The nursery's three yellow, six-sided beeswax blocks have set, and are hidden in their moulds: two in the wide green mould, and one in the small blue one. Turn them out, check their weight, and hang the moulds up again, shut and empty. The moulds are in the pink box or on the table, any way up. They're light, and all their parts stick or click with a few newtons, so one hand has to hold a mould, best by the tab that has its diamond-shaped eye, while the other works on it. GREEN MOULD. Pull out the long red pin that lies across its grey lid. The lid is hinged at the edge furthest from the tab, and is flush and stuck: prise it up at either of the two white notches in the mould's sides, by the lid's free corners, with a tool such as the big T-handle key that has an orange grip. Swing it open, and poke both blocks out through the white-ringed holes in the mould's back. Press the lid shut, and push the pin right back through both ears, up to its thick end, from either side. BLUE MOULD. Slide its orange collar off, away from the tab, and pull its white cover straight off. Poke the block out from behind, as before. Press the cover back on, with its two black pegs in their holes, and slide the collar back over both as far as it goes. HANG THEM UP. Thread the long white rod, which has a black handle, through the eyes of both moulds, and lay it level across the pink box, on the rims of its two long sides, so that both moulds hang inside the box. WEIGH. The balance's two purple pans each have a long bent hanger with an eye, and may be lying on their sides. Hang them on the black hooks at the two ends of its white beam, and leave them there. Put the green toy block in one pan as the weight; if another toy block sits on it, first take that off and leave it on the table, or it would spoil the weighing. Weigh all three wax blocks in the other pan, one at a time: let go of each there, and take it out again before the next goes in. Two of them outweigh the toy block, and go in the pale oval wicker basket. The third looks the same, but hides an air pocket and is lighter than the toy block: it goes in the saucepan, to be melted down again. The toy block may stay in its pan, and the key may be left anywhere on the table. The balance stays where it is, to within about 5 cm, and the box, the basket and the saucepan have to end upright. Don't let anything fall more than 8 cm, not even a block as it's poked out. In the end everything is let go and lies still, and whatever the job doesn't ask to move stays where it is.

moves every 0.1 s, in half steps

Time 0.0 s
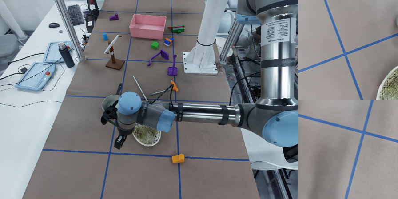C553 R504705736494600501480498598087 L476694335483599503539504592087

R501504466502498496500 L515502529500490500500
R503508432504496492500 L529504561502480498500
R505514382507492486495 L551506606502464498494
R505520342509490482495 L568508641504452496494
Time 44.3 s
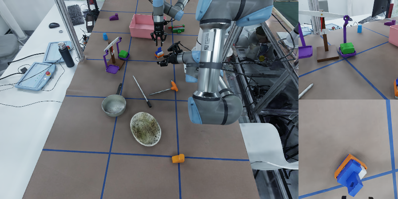C553 R524723549506594467595484472037 L523717500431552549558500581078

R502486510568616493500
R502486510564608493500
R504488506546580496500
R504490504530552497500
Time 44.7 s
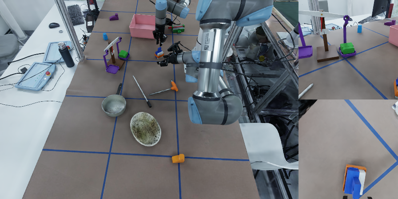C553 R524721550500600495568496426033 L523717500431552549558500581078

R504496502518530499500
R502500502510514500500
R502502500504506500500
hold
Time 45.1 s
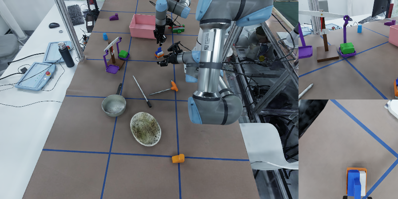C553 R524721550500600500561500420033 L523717500431552549558500581078

hold
hold
hold
hold
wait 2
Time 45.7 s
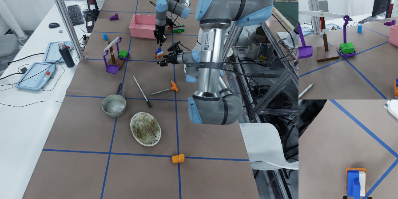C553 R524721550500600500560500420033 L523717500431552549558500581078

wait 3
R502520502
R504540500
R504562500498500500500
R504580500
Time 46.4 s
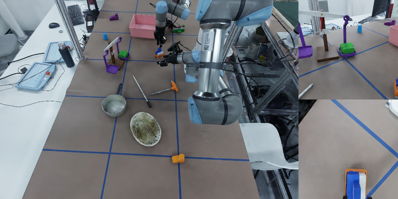C553 R525725550500600500561500420033 L523717500431552549558500581078

R502578500
R502572500
R502560500
R500550500
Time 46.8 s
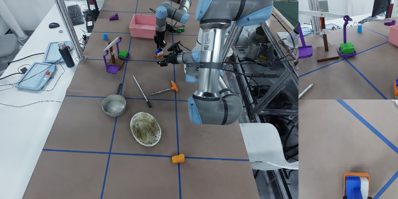C553 R525734550500600499561499421033 L523717500431552549558500581078

R500534500
R500522500
R500512500500500500466
R500508500500500500466
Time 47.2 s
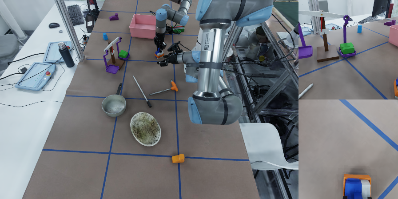C553 R525737550500600499561499421033 L523717500431552549558500581078

R500504500500500500466
hold
R500498498500500500482
R500498500500500500487
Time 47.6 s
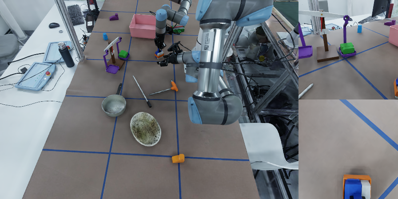C553 R525737550500600499561499421013 L523717500431552549558500581078

R500498500500500500487
R500498500500500500487
R498476498 L501514520
R498454494500498500490 L502528542500498500500
R480450463502484500490 L503550574500494498500
R461448430500472500490 L504566600500492498500
R441460396500458500490 L507570606500492498500
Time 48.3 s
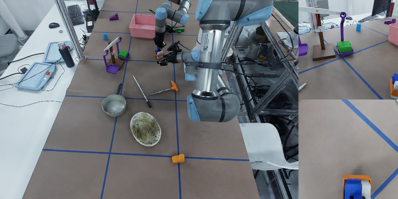C553 R523733546500600500565499424013 L523722507430553548557500582078

R426472373502448500490 L507568604500492500500
R426478373502448502490 L505550576
R431482381500450502490 L504532550
R450486414500464502490 L503518528
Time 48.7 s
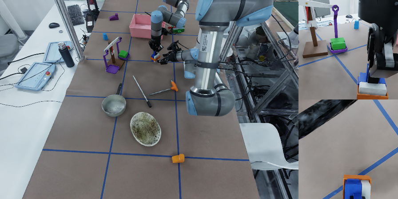C553 R515731532500600500579500439013 L523728517429553546554500584078

R465488443500476500490 L503510514
R479490469500486500490 L502506508
R487492485500494500490 L502504504
R492494492
